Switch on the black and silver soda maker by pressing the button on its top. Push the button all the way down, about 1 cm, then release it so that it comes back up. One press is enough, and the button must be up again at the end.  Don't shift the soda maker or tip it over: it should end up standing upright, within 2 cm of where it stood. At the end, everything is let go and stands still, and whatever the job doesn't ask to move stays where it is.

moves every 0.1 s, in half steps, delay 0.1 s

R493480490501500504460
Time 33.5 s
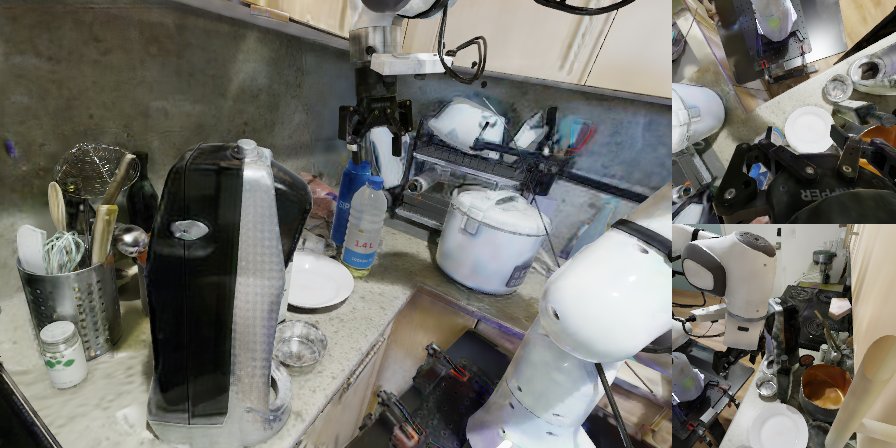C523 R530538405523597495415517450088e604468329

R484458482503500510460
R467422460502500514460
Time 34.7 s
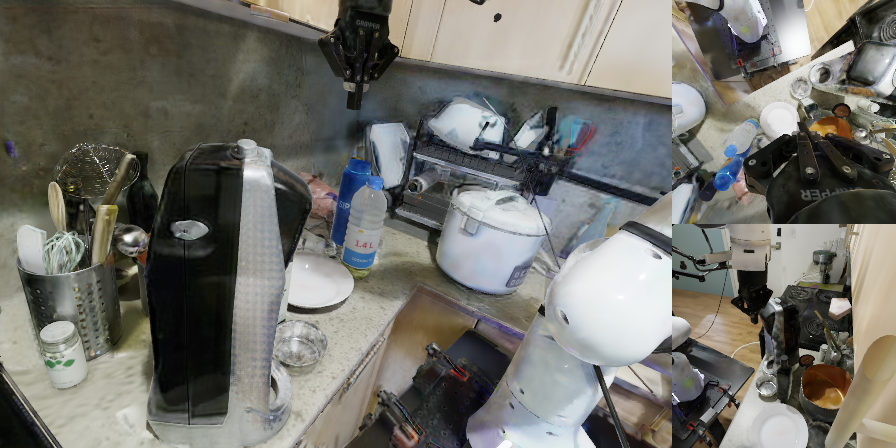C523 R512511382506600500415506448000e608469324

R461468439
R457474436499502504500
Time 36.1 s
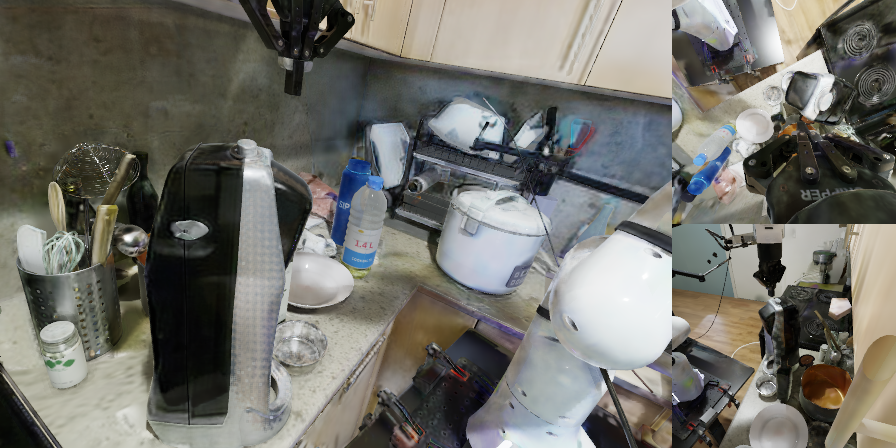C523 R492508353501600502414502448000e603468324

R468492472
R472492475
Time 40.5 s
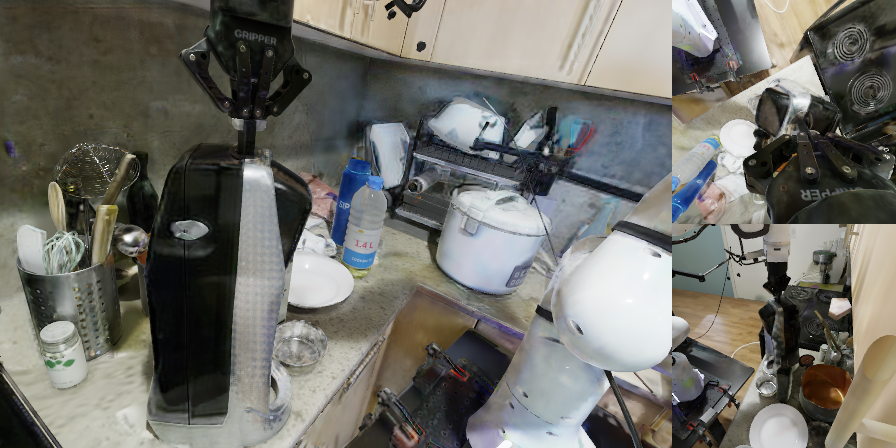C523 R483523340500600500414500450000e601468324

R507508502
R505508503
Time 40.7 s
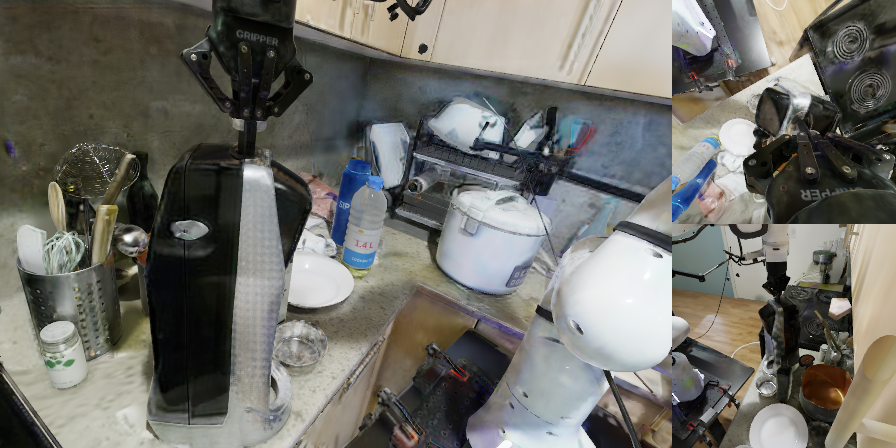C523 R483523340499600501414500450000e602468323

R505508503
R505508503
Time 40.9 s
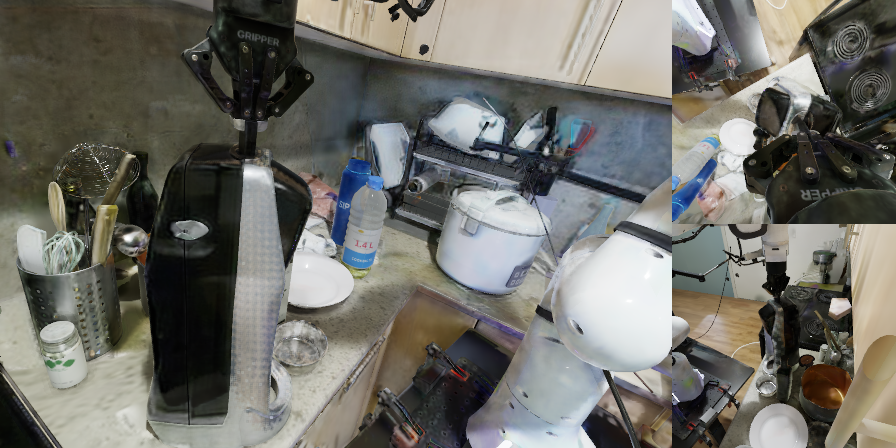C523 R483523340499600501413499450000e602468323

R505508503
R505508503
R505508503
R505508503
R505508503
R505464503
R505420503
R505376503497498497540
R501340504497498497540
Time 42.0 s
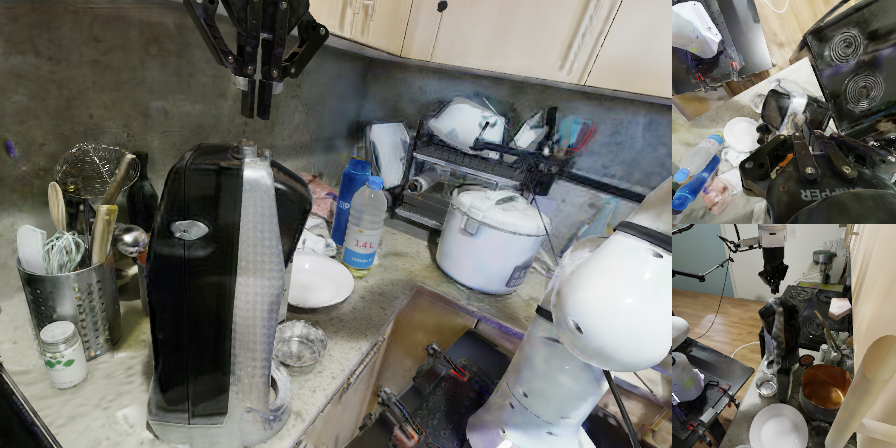C523 R485511338498600501414499449016e602468323

R488452516499500496540
R487472519500502494540
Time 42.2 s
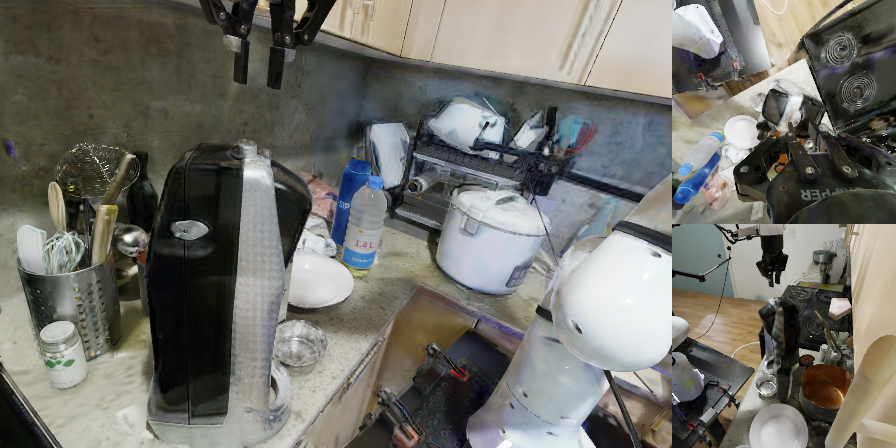C523 R485505338498600500414498448034e601468324

R491476517500502494540
R493474517501502496540
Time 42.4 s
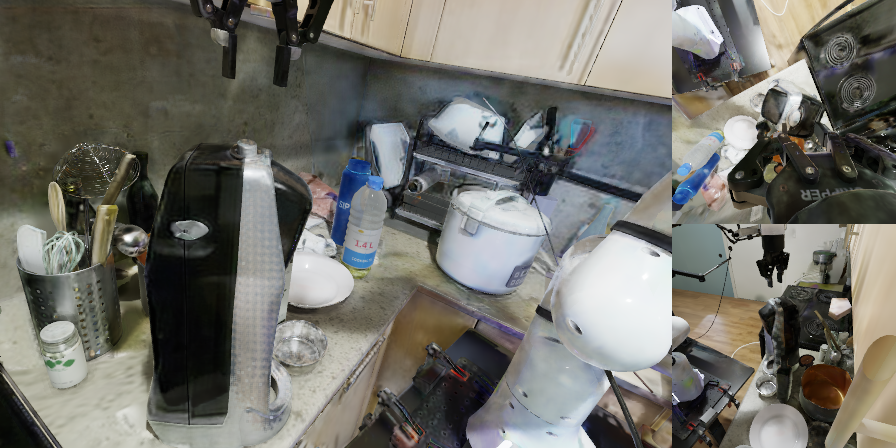C523 R485506338499600500414499448051e600468325

R491470511501502498533
R489470505501502502524
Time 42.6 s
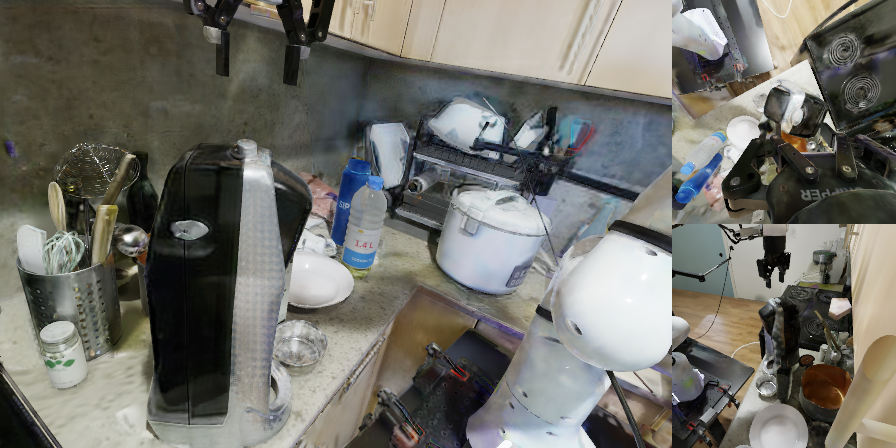C523 R485506340501600500414501449069e598468326

R491472498501502504515
R494478495501500504506
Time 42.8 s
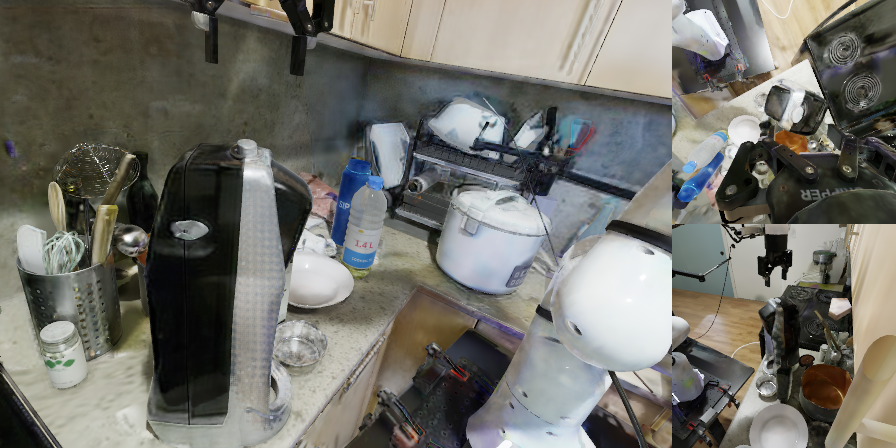C523 R484504341502600499414501449085e596468327

R499488496
R499496496
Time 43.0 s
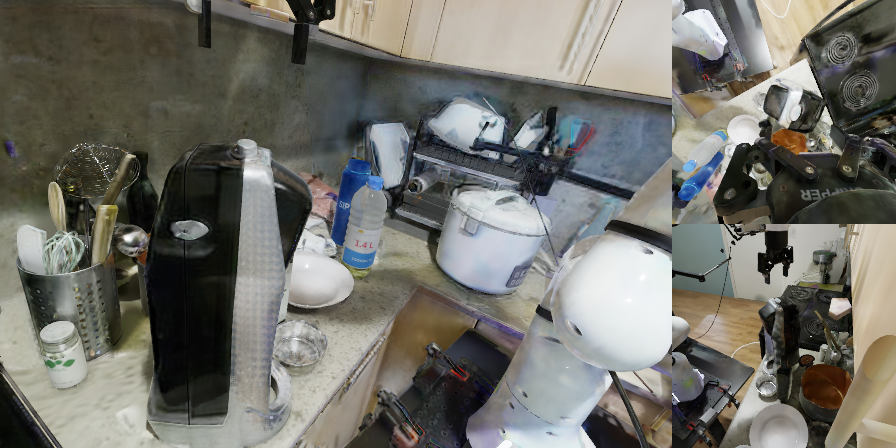C523 R483502340501600499414500449088e596468328

hold
R502504501
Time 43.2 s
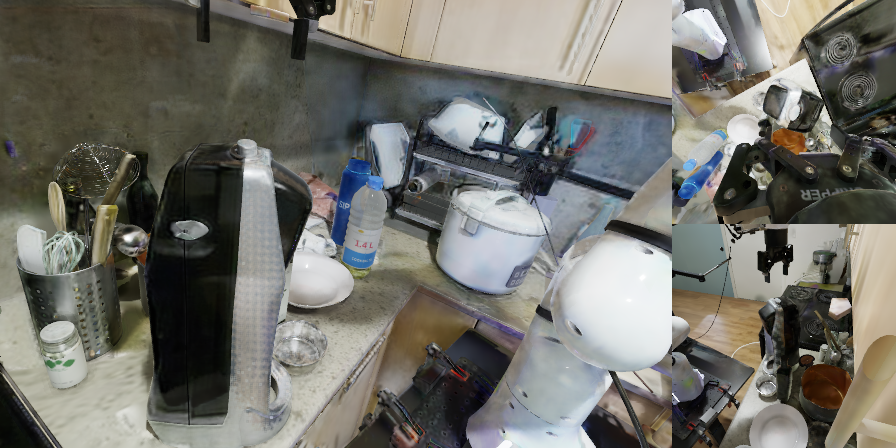C523 R483502340500600500414500449088e596468328

R501504502
R501504502
R502504501
R502504499
R502504499
R502504499
R502504499
hold
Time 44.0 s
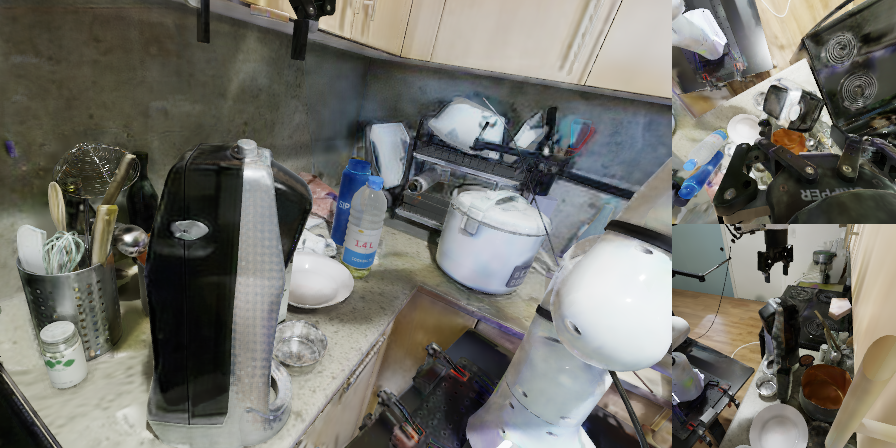C523 R483502340500600500414500449088e596468328

hold
hold
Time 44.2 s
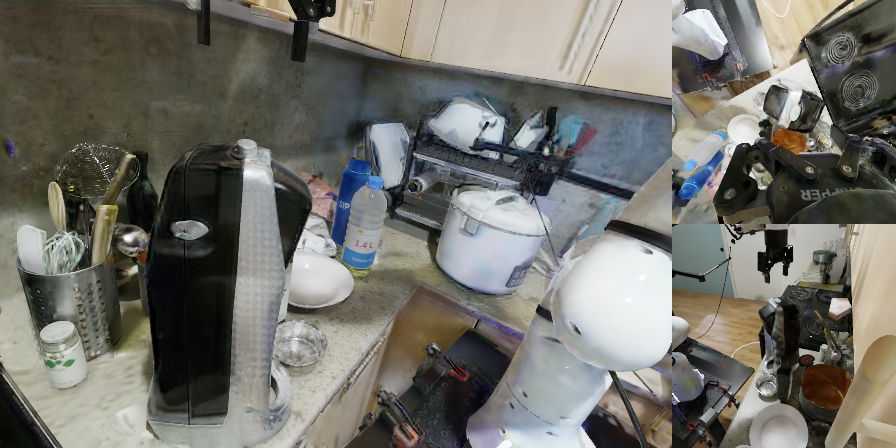C523 R483502340501600500414501449088e596468328

hold
hold
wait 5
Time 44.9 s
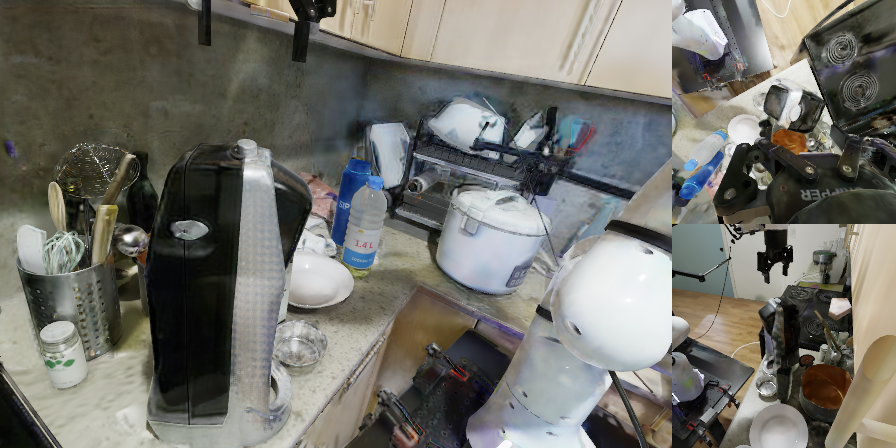C523 R484502340501600500414501449088e596468327

hold
hold
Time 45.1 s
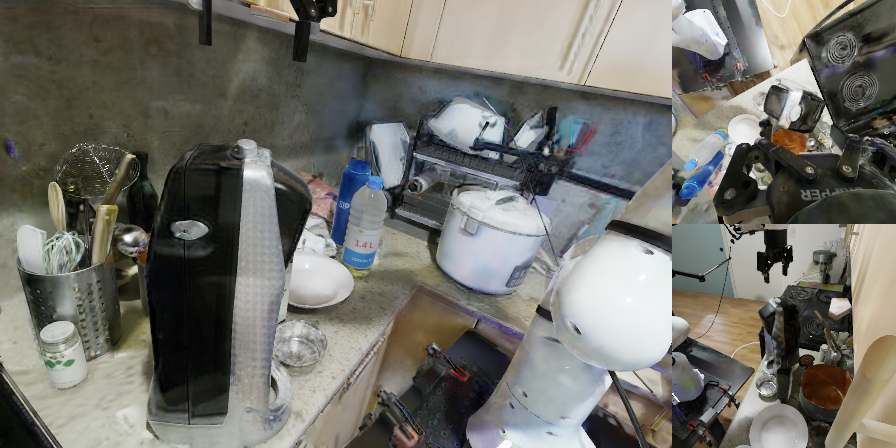C523 R484502340501600500414501449088e596468327

hold
hold
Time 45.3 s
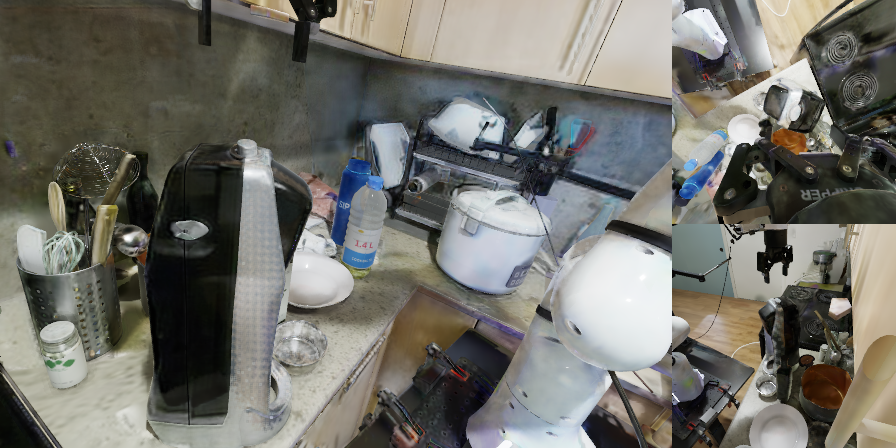C523 R484502340500600500414500449088e596468327

hold
hold
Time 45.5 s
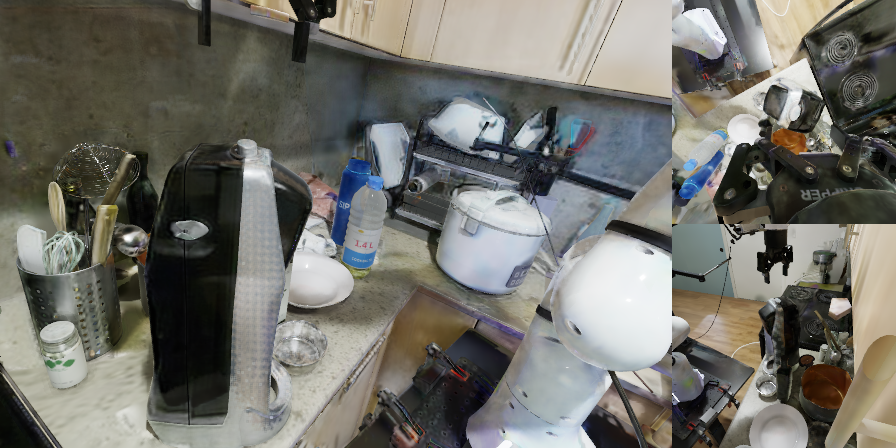C523 R484502340500600500414500449088e596468327

done
